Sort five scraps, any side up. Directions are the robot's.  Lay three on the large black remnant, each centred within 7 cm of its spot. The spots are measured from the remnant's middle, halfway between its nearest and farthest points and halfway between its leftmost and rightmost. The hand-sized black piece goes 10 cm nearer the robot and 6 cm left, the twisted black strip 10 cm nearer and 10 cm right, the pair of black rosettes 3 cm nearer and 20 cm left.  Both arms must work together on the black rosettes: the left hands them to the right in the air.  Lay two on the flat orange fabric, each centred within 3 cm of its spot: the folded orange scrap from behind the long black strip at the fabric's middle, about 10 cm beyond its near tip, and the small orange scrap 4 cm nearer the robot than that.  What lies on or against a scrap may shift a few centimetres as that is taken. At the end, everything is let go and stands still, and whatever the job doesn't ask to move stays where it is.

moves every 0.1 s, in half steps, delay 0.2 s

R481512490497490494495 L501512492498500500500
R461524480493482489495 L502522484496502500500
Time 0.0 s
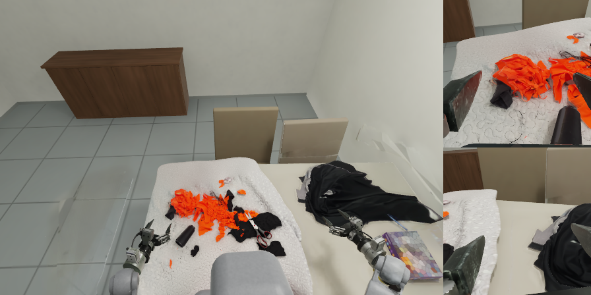C546 R624749380463527589592498539088e610769242 L424753372522529593597501477088e417758216

R451534474488476485492 L503534477492502501493e484456466
R442536471488472485494e546450464 L503538473492502503493e479446460
R438534469488470483491e550442464 L502544470490502503490
R438542467488470481494 L504542469490502503493
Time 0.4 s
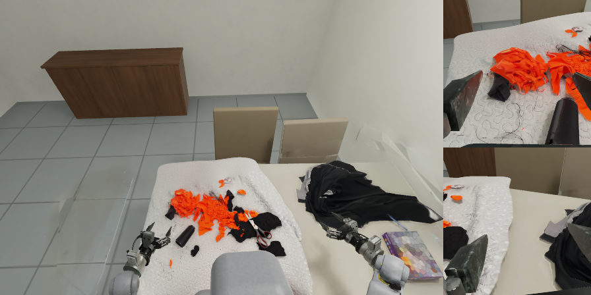C546 R615754375452534581584493553081e614765239 L425758368523532592597501476084e416754212

R435538465488470483491 L505540471492502503492e492460471
R436536467488470483494e546444482 L505540471492504501494e489454471
R436534467490470483491e551436486 L504544469490504501492
R437540465488470481494 L503542471490502501494
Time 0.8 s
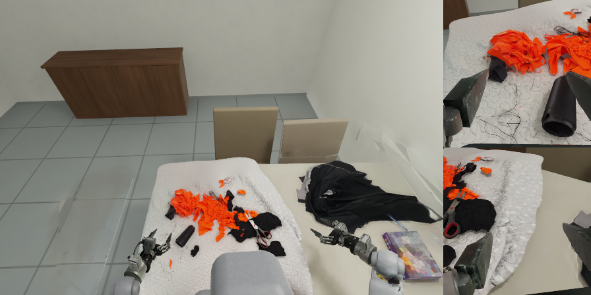C546 R604761369442546567571489569071e623755236 L426766362524538589596501474074e415747206

R435540465488470483491 L503542471492502501492
R435536465488470483494 L505542471492502501495e498466480
R435536465488470483491e548436514 L504544469490502501493e496464480
R435534465490468483494e553428520 L504544469490502503495
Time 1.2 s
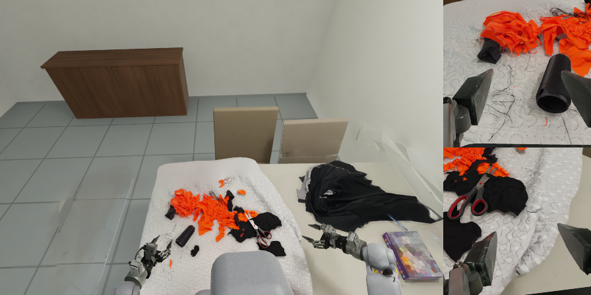C546 R593768363437558551555488583062e631745236 L426773357525543587596501472066e415741202

R435538463488470483491 L504542469492502501492
R435538463488472483494 L506540467492502501494
R435536465490472483492 L504540465492502501492
R437536465490472485494e538442548 L506540465492502501495
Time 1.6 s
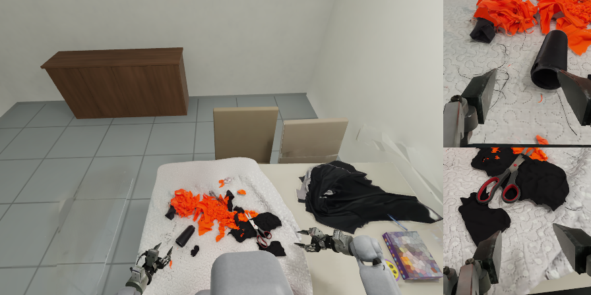C546 R581775357435569534537489592053e640734241 L427781351525548584596501471059e416736198

R437536465490470485492e541434558 L504540465490502501492
R439538463488470485494 L506538467490502501494
R459524475493482491500 L503524477494502501495
R467520480495484491493 L504520479494502501493
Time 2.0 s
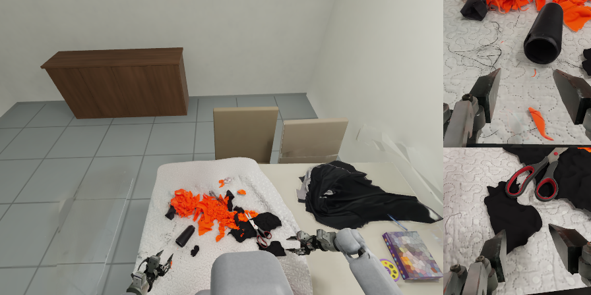C546 R570782351438577517518493598044e646724251 L428788345526553581595501469050e417733196

R467520480493482491494 L502520480494502501494
R465520478493480491500 L502520480
R476516483495484493500 L502516484496500500500
R480514484495488493495 L502514486
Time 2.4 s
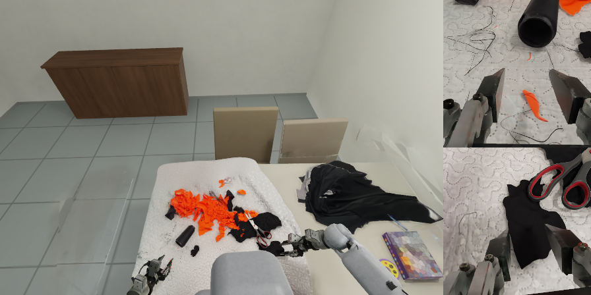C546 R564786348441581507507496600038e650714261 L429792341527555579595500468044e417730194

R482512488497490492495 L503508488496502500500
R484510488497490494500 L501508490
R486510486498490496500 L501506492
R488510487497490494500 L501506492
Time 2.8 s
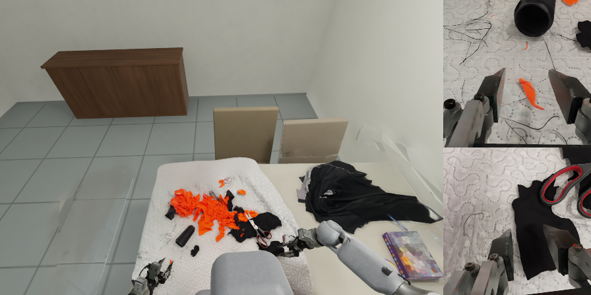C546 R560788346444583501500498600034e652702271 L429794339527557577594500467044e418729193

R488512487495490495500e492434551 L501508490496500500500
R490512487495492495500 L501508492
R497508492 L502504496
R500504498
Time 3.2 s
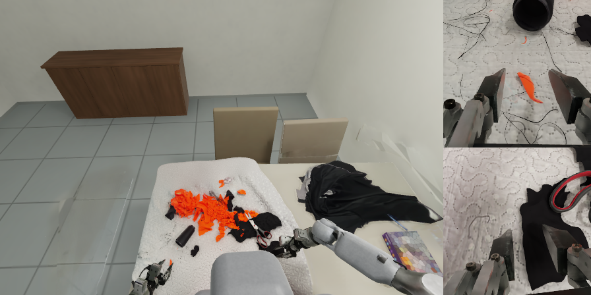C546 R558790344447585497495501600034e651692279 L429795337527558577594500467044e418728193

hold
hold
hold
hold
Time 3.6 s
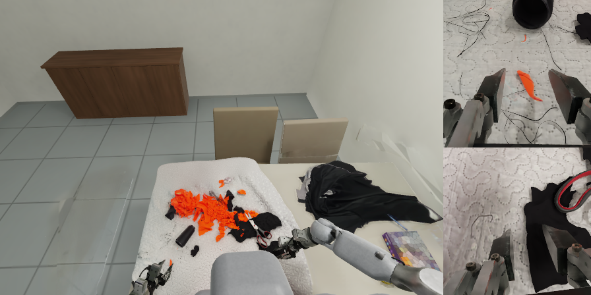C546 R558791344447585496494501600034e651690281 L429795337527559576594500467044e418728193

L502504502
L504510503
L502512504
L500514504500500500495
L500514504500500500495
L500512504
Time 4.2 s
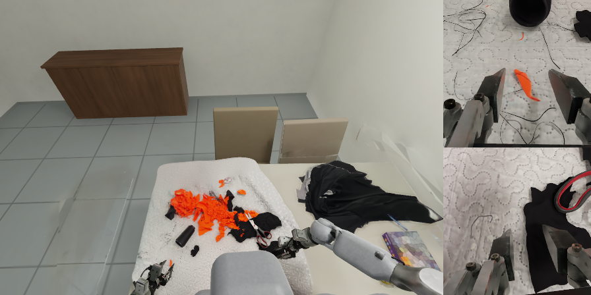C546 R558791344447585496494501600034e651690281 L430797338527559576594500467043e418729193

L500512502
L498514502
L498514502
L498514502
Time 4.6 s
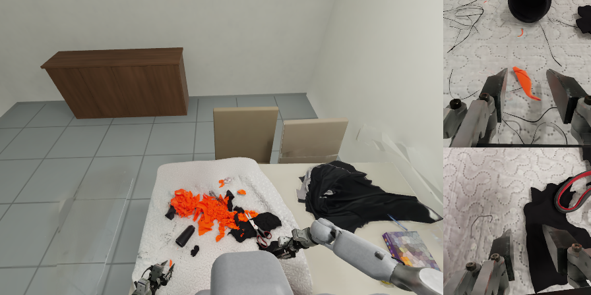C546 R558791344447585496494501600034e651690281 L431799338527558576594500466040e417730194

L498514500
L498514500
L496514500
L496512502
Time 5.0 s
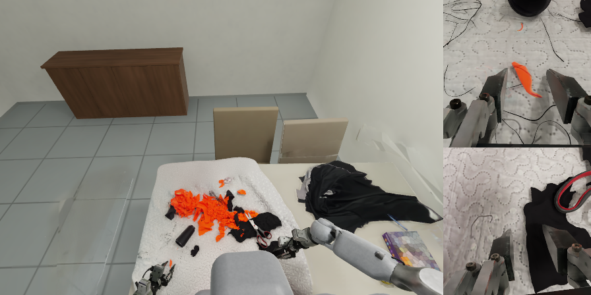C546 R558791344447585496494501600034e651690281 L431802338527559576594500466040e417731195

L496514500
L500500500
L500500500500500500500
hold
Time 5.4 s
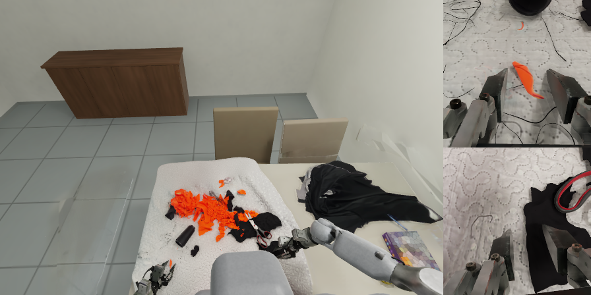C546 R558791344447585496494501600034e651690281 L431803339528558577594500466040e417731195

hold
L498502500500500500460
L498502500500500500460
L500502500500500500471
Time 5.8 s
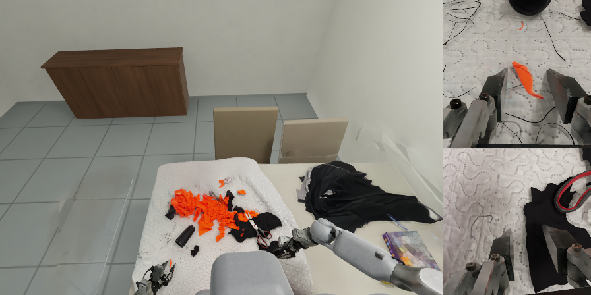C546 R558791344447585496494501600034e651690281 L431803339528558577594500466029e417731195

L500500500500500500491
L500498500500500500492
L500498500500500500493
L500500500500500500493
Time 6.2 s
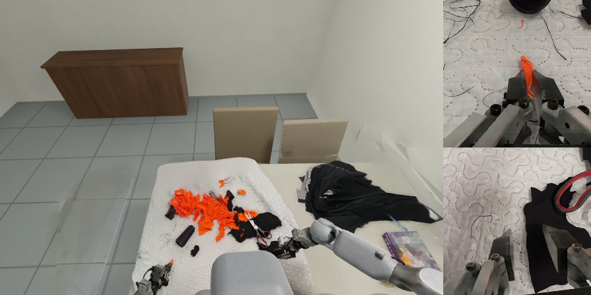C546 R558791344447585496494501600034e651690281 L431803339528558577594500466008e417731195

L500482500
L500466500
L500436502
L500418500
L500420502
L500434500
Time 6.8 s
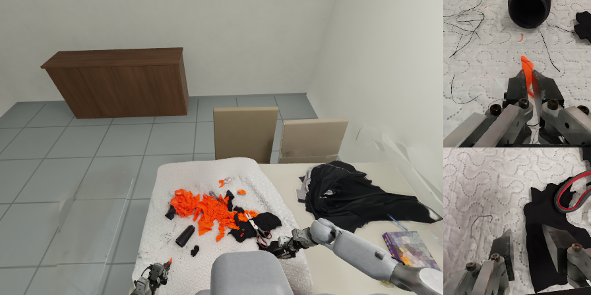C546 R558791344447585496494501600034e651690281 L431792339528558577594499466008e417729194

L500464500
L500486500
hold
hold
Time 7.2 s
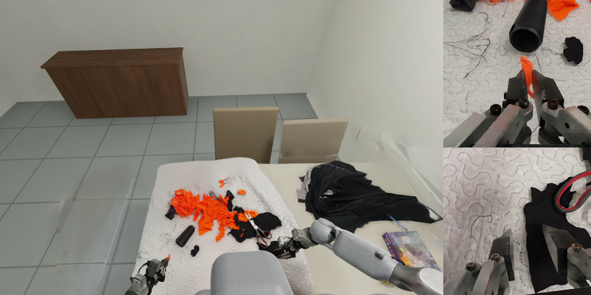C546 R558791344447585496494501600034e650690282 L431784339528558577594500466008e418726192

hold
R498504498
R496510498
R494512497500502500500
R495512495
R493514493
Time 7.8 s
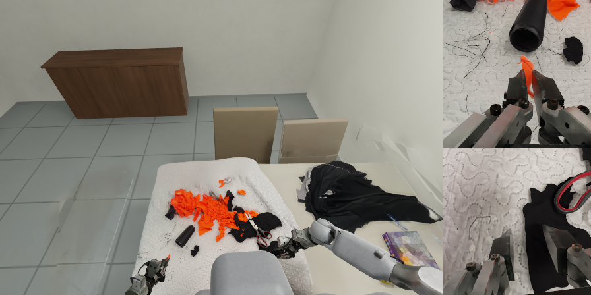C546 R557792344447585497495500600034e650689283 L431784339528558577594500466008e418726192

R491512491498502500500
R493512491
R495514493
R495512491
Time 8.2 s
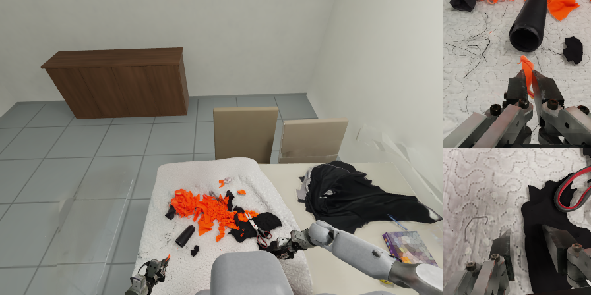C546 R557794345447585498497501600034e650688284 L431784339528558577594500466008e418726192

R497512494
R498512496
R502514496
R500500500
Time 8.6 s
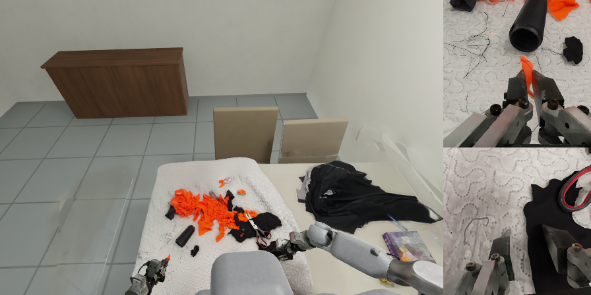C546 R555796344447585498496500600034e649687286 L431784339528558577594500466008e418726192

R500500500500500500500
hold
hold
R502502498500500500466
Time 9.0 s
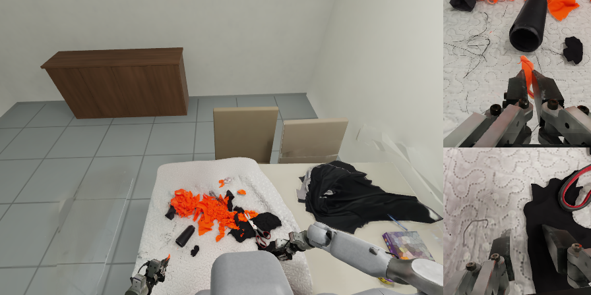C546 R555796344446584498496500600034e649687287 L431784339528558577594500466008e418726192

R502502498500500500466
R502502498500500500476
R500502498500500500492
R500500498500500500492
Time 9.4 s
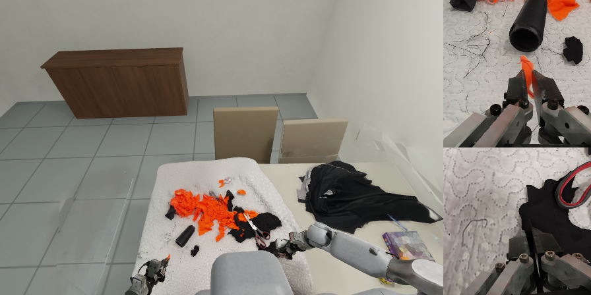C546 R555797344446584498496500600009e649687287 L431784339528558577594500466008e418726192

R500500498500500500492
R508496483
R514490466
R511482454
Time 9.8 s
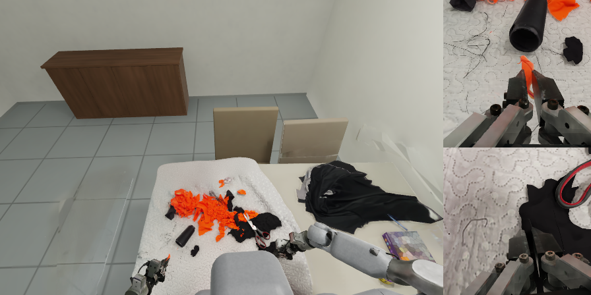C546 R557797344447585498496500600009e650692281 L431784339528558577594500466008e418726192

R505474455
R497452472501502506492
R499430488503502506492
R503418496
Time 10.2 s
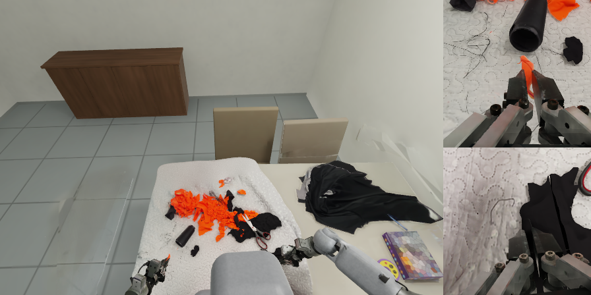C546 R561793335447585496497502600009e651710264 L431784339528558577594500466008e418726192

R502412500
R504404503
R506398503e502488498
R503434506506498501492e504484500
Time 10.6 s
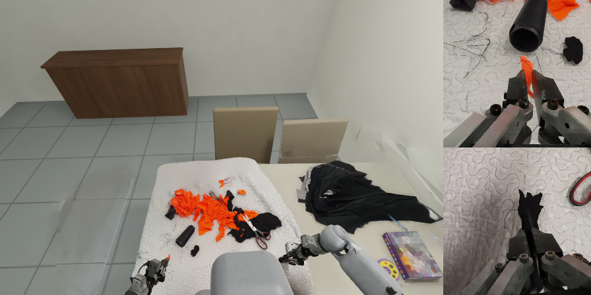C546 R563777333447584496497503600009e649717257 L431784339528558577594500466008e418726192

R500478502
R495498495
R493498495
R496496497
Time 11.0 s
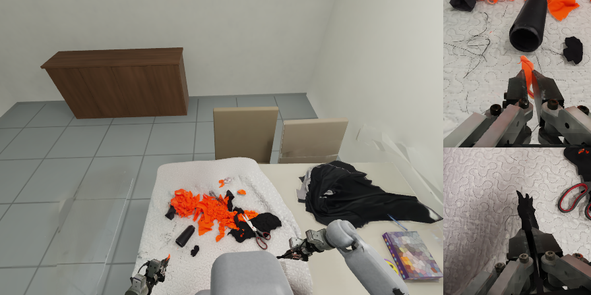C546 R563769334446584498497501600009e650716257 L431784339528558577594500466008e418726192

R496496497
R496498498
hold
hold
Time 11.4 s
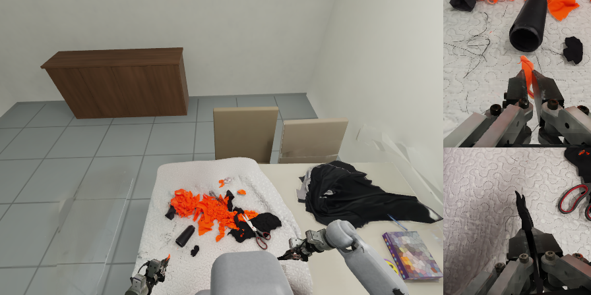C546 R563769334446584498497500600009e650716257 L431784339528558577594500466008e418726192

hold
hold
hold
R519500510500508500492 L509496511498506502493
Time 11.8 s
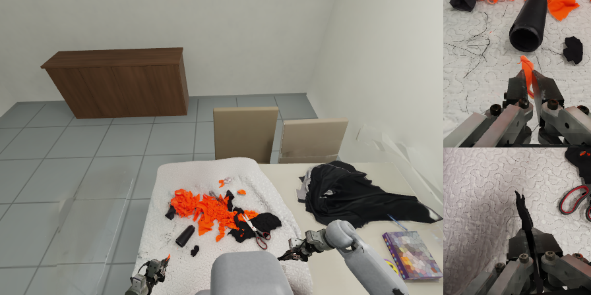C546 R563769334446584498496500600009e649717256 L431784339528558577594500466008e416727194

R541500521502516502492 L519490522495512505493
R559500535504524503492 L529486537495514505493
R570502544504528503492e491502455 L531488545497514504493e415498562
R574502544502528504492e493488459 L536492546497512504493e412490569
R579504541502528504492 L535500544495510505493
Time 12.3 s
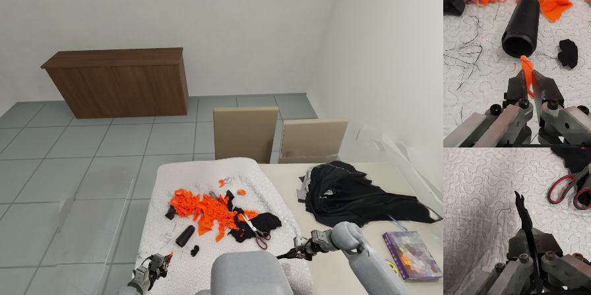C546 R571768339445583507508497600009e647720251 L436782345532561572591501458008e407728201

R577504541502528504492 L533498544496508502493
R578502543504530503492e492494469 L533498544498510502493e425480581
R578502543504530503492e494486470 L533500544497510504493e419460594
R579504537502528504492 L531506541495510505493
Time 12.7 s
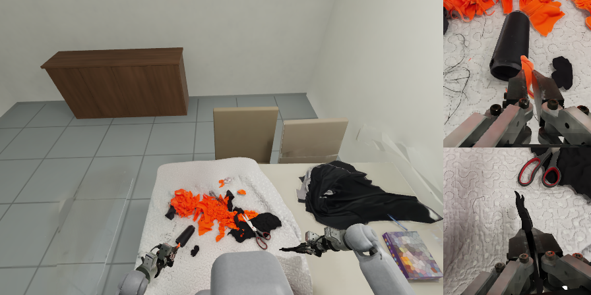C546 R583768346445582518524495597009e646720244 L443781353536564568588501453008e392726216

R579504539502528504492 L531504543495510505493
R579502541504528503492 L529502545495512505493e437440614
R577502539504528503492e496488484 L529500545495512505493e442418620
R577502539505528505492e498484486 L525506543495510507493
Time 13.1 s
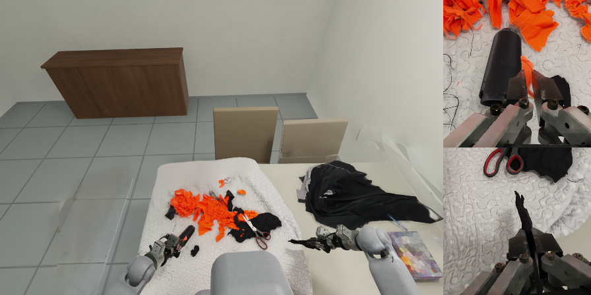C546 R596769353448580529540493591009e645719241 L450781362539567562584501446008e379717237

R581506537502528504492 L528506545497510506493
R581504537502528504492 L527506543497508504493
R581502537502528504492 L525508543495508505493
R581502537502528504492 L524512546495510507493
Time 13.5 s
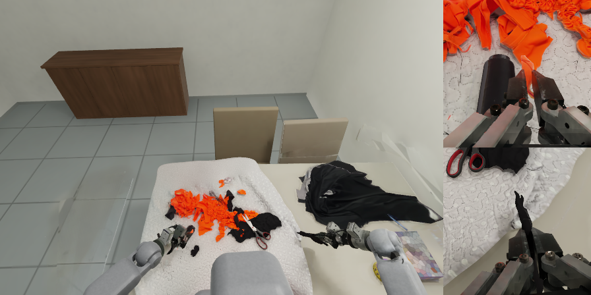C546 R609769361451577541555491583009e645718239 L457782370542570557580501440008e372699261

R577504537504528503492 L522512546497510506493
R579504537504528503492 L523516544495512507493
R579504535503528506492e502496502 L525520543493514507493
R579504535503528506492e502492504 L524522546495514507493
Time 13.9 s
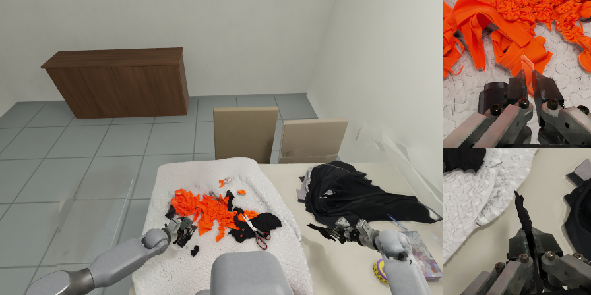C546 R622769368457575551569490572009e644719239 L464784378544574551575501434008e375684284

R580506533502528502492 L519528540495512507493
R580506533502528502492 L516536534495510505493
R576504533502526504492 L516536532497510504493
R579504535505526505492 L507536521498504502493
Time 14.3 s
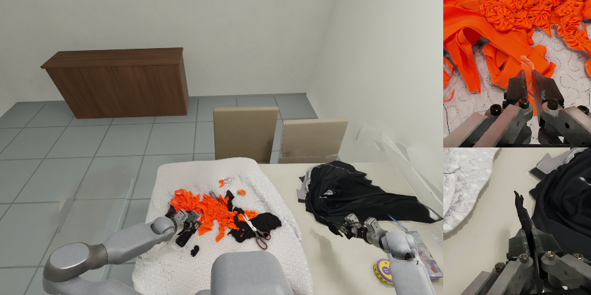C546 R635769376465572560581490558009e645719240 L469789385546578543568500427008e381678300

R581504535504528503492 L502534514
R578506533502528504492e508488515 L499534508
R574504533502526504492e510482517 L501520506500500502516
R580508531502526502492 L498506504500500502516
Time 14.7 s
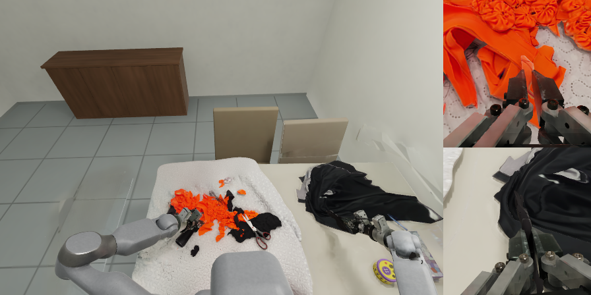C546 R648769383474569568590491543009e646719243 L470796388546578541567500426008e384679307

R580508529502526504492 L498500504500500500514
R578506531502526504492 L498482504500500500505
R578504533502526504492 L498466504
R578504531502526504492e511480527 L500446502
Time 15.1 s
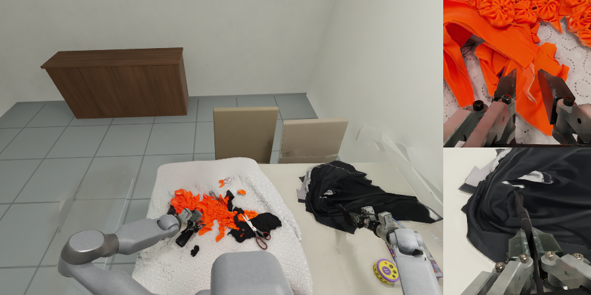C546 R661769390484566573596492527009e647717247 L470796387546579541567499426023e385679308

R580504531504526503492e511474527 L500440498
R580510529502526502492 L494456481498498504506
R582512529500528502492 L487476461495496507506
R578506529502526504492 L486488451493496507505
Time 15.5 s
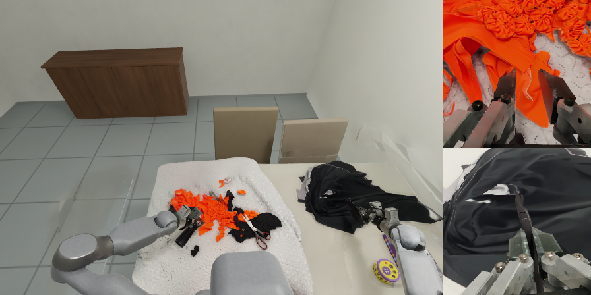C546 R674769397495563577599495511009e649714252 L469787386545580541568500426024e383676302

R578504529502526504492 L484492450493494507507
R582506531502526502492 L484494450493494509506
R580504531502526502492 L486496447493494507500
R580510531504528502492 L486500449493496507507
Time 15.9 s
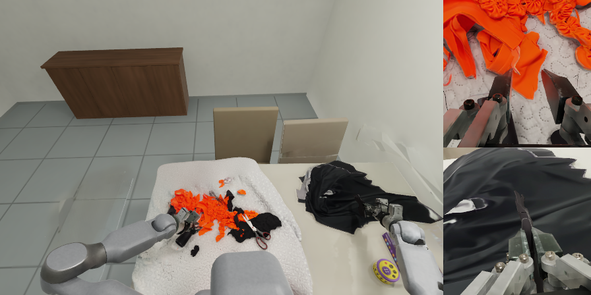C546 R687770404507562579600498493009e651710260 L466785376538584538571500429032e380675296

R580516531504530502492 L484504448491494509506e504468483
R576520527500528500492 L486504449491494509500e511458491
R545540521492516501492 L482510450493496509507
R516564516484508500492 L479518446491494509506
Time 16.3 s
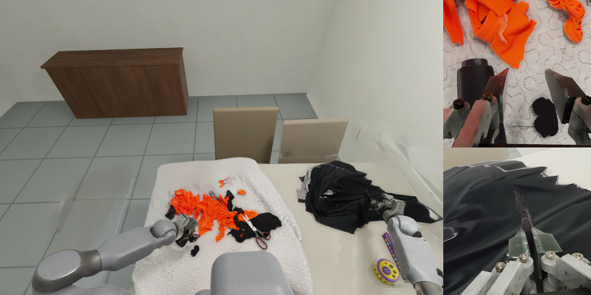C546 R699771412520559579597502474009e651701272 L463786366532588534574499433038e379672291

R505570507482504500492 L484518452491494509505e516464502
R491562505484502498492e489480560 L486522453491494509507e526450517
R476556505486500500492e489494546 L478530450491494511506
R473544507490500501492 L483528456491494509505
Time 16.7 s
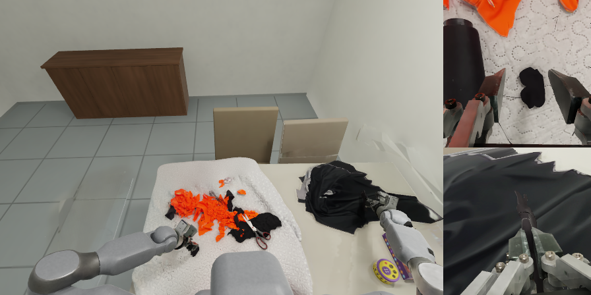C546 R698783416521566572596502471009e650691286 L459789356525592530577500436045e381667291

R471532510492498501492 L488524465493496507500e525468523
R469528510492498501492 L489524471495498507500e530464531
R463526512490498501492 L488516481497498504500
R457526513490498503492 L495506493
